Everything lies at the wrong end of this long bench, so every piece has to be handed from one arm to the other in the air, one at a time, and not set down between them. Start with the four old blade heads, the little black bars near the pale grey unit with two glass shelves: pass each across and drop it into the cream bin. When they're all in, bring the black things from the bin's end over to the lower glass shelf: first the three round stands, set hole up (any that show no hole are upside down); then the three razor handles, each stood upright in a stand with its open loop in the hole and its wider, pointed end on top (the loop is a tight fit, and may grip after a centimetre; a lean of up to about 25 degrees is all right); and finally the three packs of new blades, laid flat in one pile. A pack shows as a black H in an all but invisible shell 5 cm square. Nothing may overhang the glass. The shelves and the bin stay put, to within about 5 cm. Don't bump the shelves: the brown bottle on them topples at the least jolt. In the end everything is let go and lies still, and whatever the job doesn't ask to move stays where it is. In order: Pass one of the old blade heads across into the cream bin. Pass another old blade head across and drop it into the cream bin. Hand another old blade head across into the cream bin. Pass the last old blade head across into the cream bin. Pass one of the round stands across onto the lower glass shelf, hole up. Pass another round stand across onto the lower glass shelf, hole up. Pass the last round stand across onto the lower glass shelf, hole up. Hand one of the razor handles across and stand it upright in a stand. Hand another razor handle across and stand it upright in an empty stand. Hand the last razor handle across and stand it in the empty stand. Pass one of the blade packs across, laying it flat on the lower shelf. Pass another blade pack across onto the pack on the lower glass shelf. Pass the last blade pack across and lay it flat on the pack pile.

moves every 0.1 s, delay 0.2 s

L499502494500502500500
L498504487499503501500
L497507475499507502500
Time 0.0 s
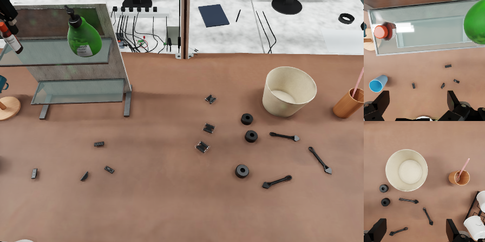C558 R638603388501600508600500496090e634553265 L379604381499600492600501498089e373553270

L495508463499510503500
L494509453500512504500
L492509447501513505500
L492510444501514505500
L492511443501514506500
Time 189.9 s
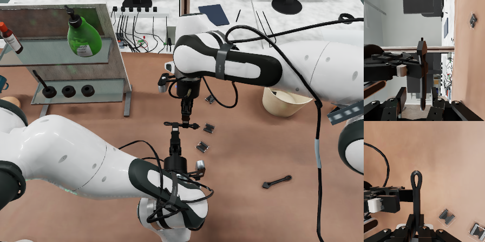C558 R506676353496590457508543590011e594590303 L497673353498497600499600503042e425582285

L500506513497500499500
L500506510497500500500
L500506507497500500500
L500506506
L500506505
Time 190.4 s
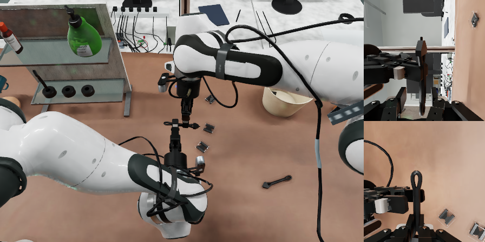C558 R506676353496590458508543590011e594590303 L497673357498497600499600503042e425582286

L500506505
L500506505
L500506505
L500505505
L500504503
L501502501
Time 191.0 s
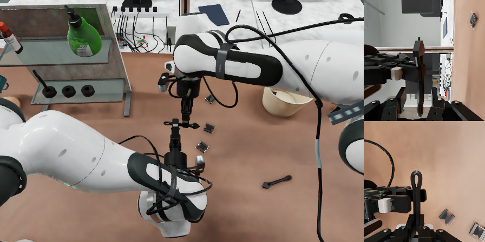C558 R506676354496590458508543590011e594590303 L497674357498499600499600501043e424582287

L501502498
L502501498
L502501497
L502501498
L501502498
L501502498
L501502498
L501502498
L501502498
L501502498499500500460
L500502499499500500460
L500502500500500500460
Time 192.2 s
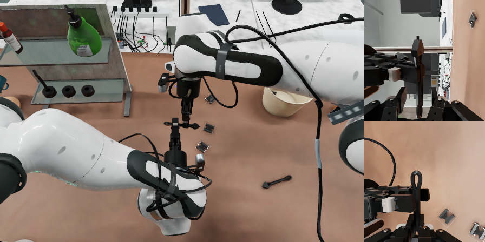C558 R506676353496590457508543590011e594590303 L497674358498500600499600500042e424582287

L499502500500500500475
L499501500500500500488
L499501500500500500489
R499500500500499500540 L499501500500500500489
R499500500500499500540
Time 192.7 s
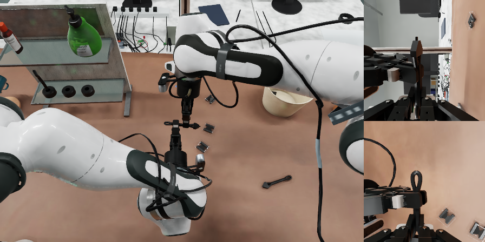C558 R506675353496590458508543590011e595589302 L497675358498500600499600500012e424582287

R499500501500499500540
R499500501500500500540
R501491504500501499537
R502482508500502499525
R511478509502509496513
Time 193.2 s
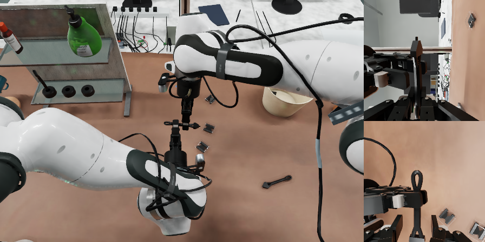C558 R506675353496590458508543590054e595589302 L497675358498500600499600500012e424582288

R518476508503515494500
R525485502504522491500 L493500501501499497490
R531495493504525489500 L487500503502497495490
R533506488505526489500 L475499507503495490490
R534513484505527489500 L464498509505494486490
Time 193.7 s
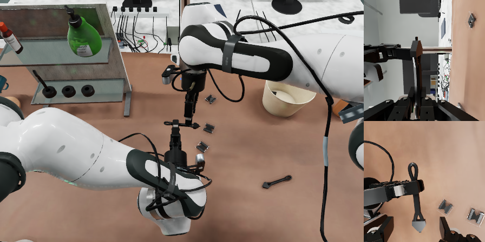C558 R511669356496592460522539589073e597584300 L497675358498500600500600500012e423582288

R534516482506527489500 L455498511506492483490
R534516482506527489500 L450497511507491481490
R533515482506527489500 L449495511507491481490
R532514482506527490500 L448494511507490481490
R530514483507527490500 L447493510507490480490
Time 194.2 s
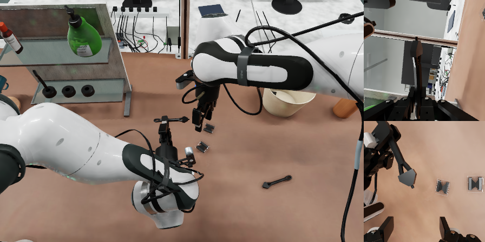C558 R523674351498594466554529579073e603573292 L486675363491497600516599505012e421582291

R529513483507527490500 L447491510507490480490
R528513483507526489500 L446490510507490480490
R527512484507526489500 L446489510507490481490
R526513485508525489500 L445488510508490481490
R526513486509525489500 L445487509508490481490
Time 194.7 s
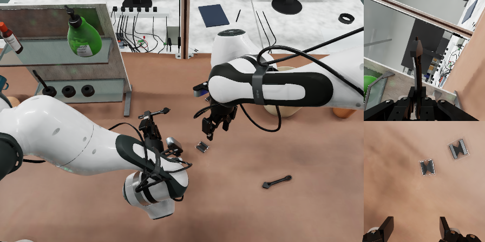C558 R535680345501596471580516558073e608565284 L469676369480494598538592513012e417582294

R527513486509524488500 L445488509508490481490
R528512487509524488500 L446488509508490481490
R529512489510524488500 L446488509508490480490
R529512490511523489500 L446488509508490480490
R529512491512523490500 L446489508507491480490
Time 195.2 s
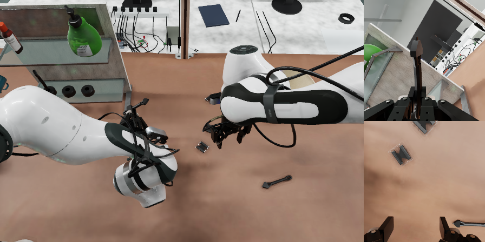C558 R545685339504596474595505531073e611561278 L454675374470494595554581523012e413580296

R529512490512523491500 L446490508507491480490
R529511490513523492500 L447491508506491480490
R529511490513523493500 L447491509506491480490
R529510490514523493500 L447491509506490480490
R528509490514523493500 L447491508507490480490
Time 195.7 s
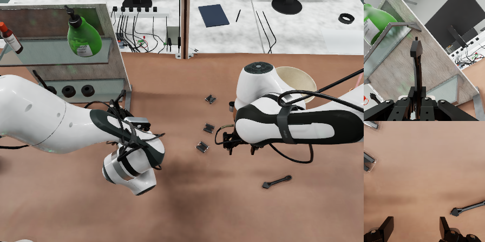C558 R556691334507598479600493498073e615557271 L437674380459495591568564535012e407577297

R527509490513523493500 L447491508507490480490
R526509490513523494500 L448491508507491480490
R526509490513523494500 L449492508507491480490
R526509491513523494500 L449491508507490481490
R526508491513523494500 L449491509507490481490
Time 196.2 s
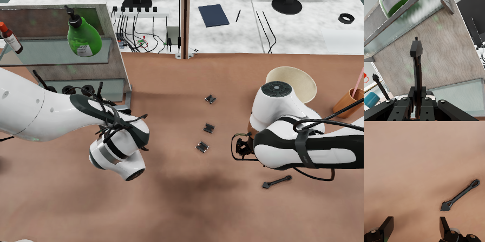C558 R569698328509599488591487461073e619554264 L419674386449500586578543546012e398572297

R525508491513523494500 L450492510507491482490
R525508492513523495500 L451493512507491483490
R524508493513522495500 L452494513507491484490
R524510494513522495500 L454494516507492485490
R524512496513523495500 L457495519507493486490
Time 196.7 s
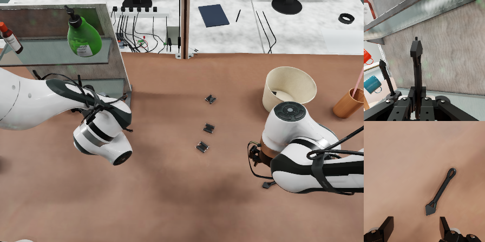C558 R580703322514599494574486435073e622553260 L403673392442506581579525555012e392569296

R522516497513522496500 L461495523507494488490
R518518499512520497500 L466495525507495490490
R511516501510515498500 L475495522506496492490
R504517503508511498500 L481497520506497494490
R499518505507509499500 L485499517505497495490
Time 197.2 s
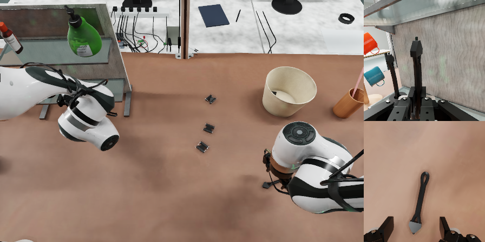C558 R592710316520598501547492412073e623553260 L386673400436510576577510563012e386567296

R495519507506507499500 L488501516505498495490
R494520507505505500500 L489504515504498495490
R493518508504504500500 L490505514504498496490
R492513509503502500500 L493505512504498496490
R492512510503501500500 L495507510503498497490
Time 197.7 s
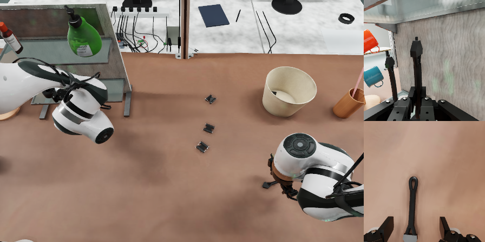C558 R595715315523597504534496406073e622553263 L381673404435510575576505565012e384568297

R490511512503500500500 L496509509503498497490
R490512513504500501500 L496510509503498497490
R489512513504500501500 L496510509503498497490
R489511513503499501500 L496508509503499498490
R488508513 L497505508503499498490
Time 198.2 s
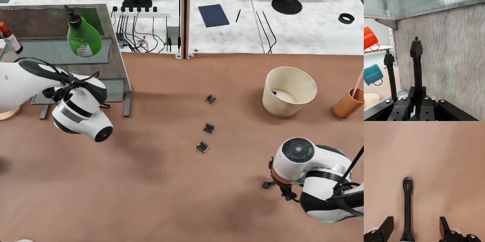C558 R596718314523597504530497405073e621554266 L380674405434511575575504566012e383569299

R487506513502498500500 L498503507503499498490
R487504514503497500500 L498501506503498498490
R487504513503497500500 L498500506503498498490
R488504513502497500500 L498500506503498498490
R488504512502497500500 L498501506503498498490
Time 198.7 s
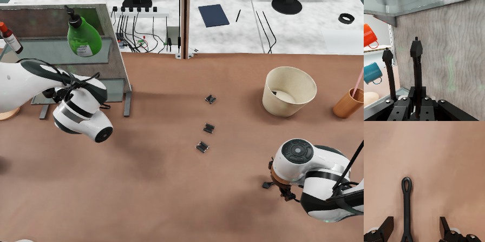C558 R596720314523597505528498404073e620555269 L379676406434511575575503566012e383570300

R488504512502497500500 L498501506503498498490
R488504512502497500500 L498501505503499498490
R488504512502497500500 L499501504
R488503512502497501500 L499501503
R488503512502497501500 L499501503
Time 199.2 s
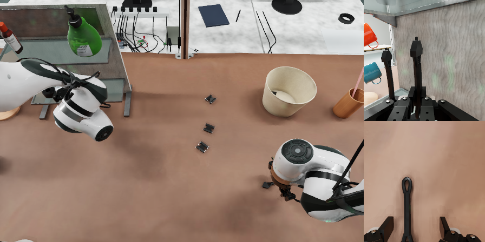C558 R596720314523597505528498404073e620555269 L379676407434511574575502566012e383570300

R489504511502498500500 L499501503
R491504509 L500501503
R491503508 L501500502
R492503507 L503500502
R492502507501497500500 L503499501
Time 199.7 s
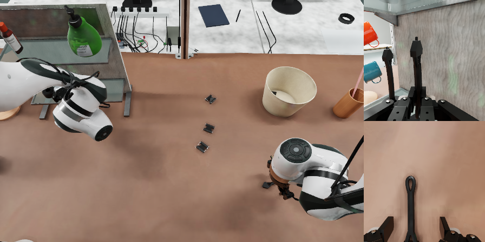C558 R595720315523597505528499404073e620556270 L378676407434511574575500567012e383570301

R492502507502497500500 L503499500
R492502507502497500500 L502499499
R492502507502497500500 L501498499
R492502507 L501498499
R492502507 L501498499
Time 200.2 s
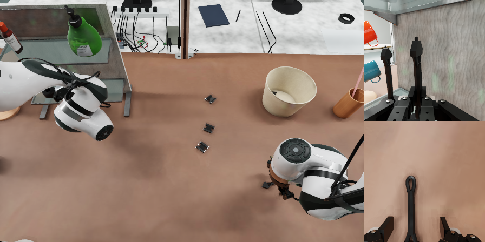C558 R595720315523597506528499404073e620556270 L379677408434511574575500567012e383571301

R493502506 L502498499
R494502503 L502498499
R496502501 L502498499
R497501500
R497500499
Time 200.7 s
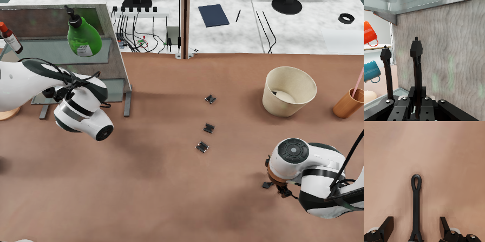C558 R594721317523597507530500405073e619556271 L379677408434511574575500566012e383571301

R497500499 L499498499
R497500499 L498498499
R498500499 L498498499
R498500499 L499498499
R498499500
R498499500
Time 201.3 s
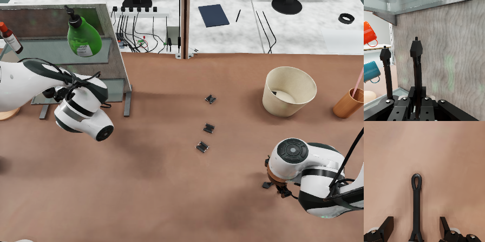C558 R594721317523597507530500405073e619556271 L379677408434510574575500566012e384571301

R498499500
R498499499
R498500499 L500503499
R498500499 L500507499
R498500499 L500507499
R498500499 L500510499
R498500499 L500513499
R498500499 L500516499
L500518500
L500518500e496513515
L500515502e494512514
L501512503
L501510504
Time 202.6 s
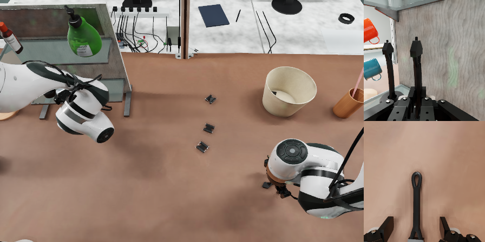C558 R593721317523597508531500405073e619556271 L379680406434510574574500567012e384572303

L500509504
L500509504
L499509503
L499506502
L500503501
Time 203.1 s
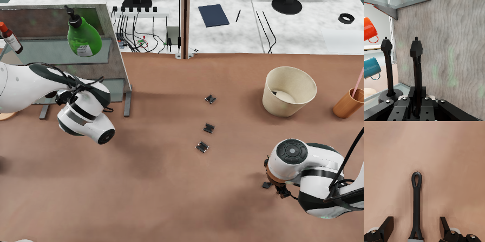C558 R593721317523597508531500405073e619556271 L379681407434510574575500566012e383574304

hold
L502499500
hold
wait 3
L500499500499500501519
L500499500499500501519
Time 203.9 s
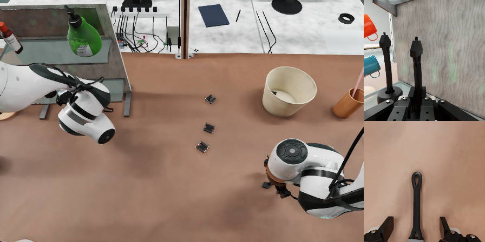C558 R593721317523597508531500405073e619556271 L379683407434510574575499567012e382575305

L500499500499500501519
L500499500499500501509
hold
hold
hold
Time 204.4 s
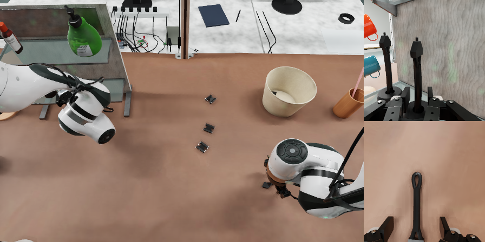C558 R593721317523597508531500405073e619556271 L379682407434510574575500567031e382575305

hold
hold
hold
hold
hold
hold
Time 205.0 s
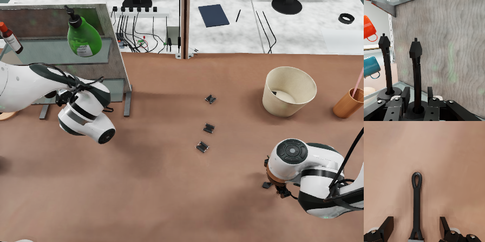C558 R593721317523597508531500405073e619556271 L379682407434510574575501567031e382575305

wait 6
R500499500499500500460 L500500499500500500526
R499498500499499500460 L500500499500500500526
R499498500499499500460 L504499495500500500524
R499498499499499500460 L507499491500500500512
R500498499499499500460 L514497484
R501498499499499500471 L520496476
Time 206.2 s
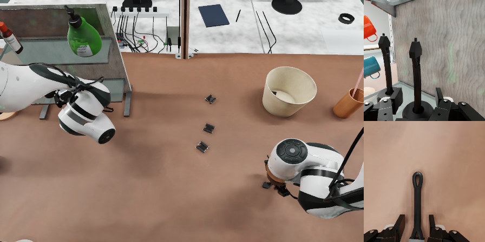C558 R593721317523597508531500405035e619556271 L379682407434510574575501566056e383575305

R501498499499499500486 L525494469500500502500e507494493
R501498499499499500489 L528493466499501503500e508493491
R500489499498496501489 L529492465498502505500
R499480500497492501489 L528493467496503507500
R493470503495487502490 L529493469495504510500
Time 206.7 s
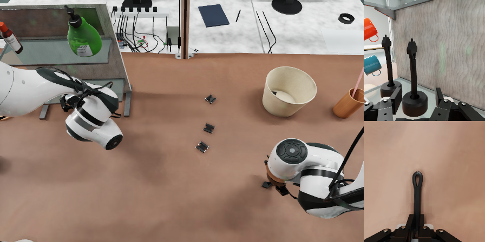C558 R593721317523597508531500405011e619556271 L388682401435510575576502566056e385574305

R489461506494482503490 L530492471495505511500
R485460509494478503490 L532492472494506513500
R481463510494476504490 L532493473494507513500
R478469510493475504490 L532494473493507514500
R475474509492475505490 L532494474493507514500
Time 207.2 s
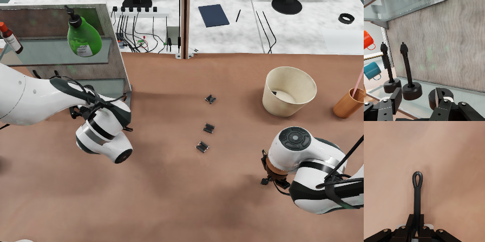C558 R589715320518598505547496412011e621554266 L399681393438508578578513561056e389574303

R472478509492474505490 L532495474493507514486
R469479508491474505490 L532495474493507514486
R468480507491474505490 L531496474493507514487
R466481507491474505490 L531496474493507514500
R465482507490474506490 L531496475493507514500
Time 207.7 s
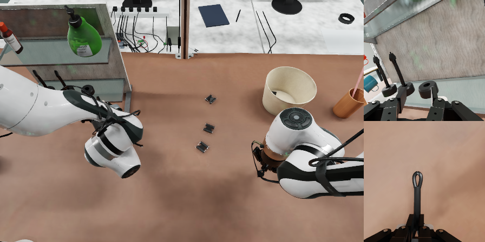C558 R580706327510599502575493435011e622553262 L415679385446505584580534549042e395574301

R465484507490474506490 L532497475493507514500
R464485508489474506490 L532497475493506514500
R463486508489474506490 L532497475493506514500
R462487508489474506490 L532498475494506514500
R461487509489474506490 L532498475494507514500
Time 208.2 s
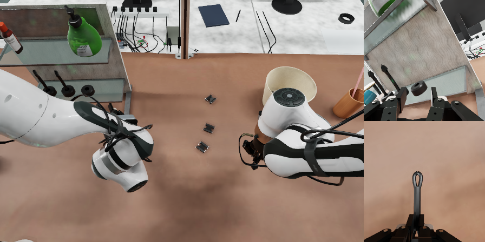C558 R571699333505600496593494464011e620554264 L428678378455505589577552537042e400573298

R461487509490475508490 L532499476493507514500
R461486509492475510490 L531500476493507514500
R461486509493475511490 L531500476495506514500
R463485508493474512490 L531500476496505515500
R463484508493474512490 L532500476497505516500
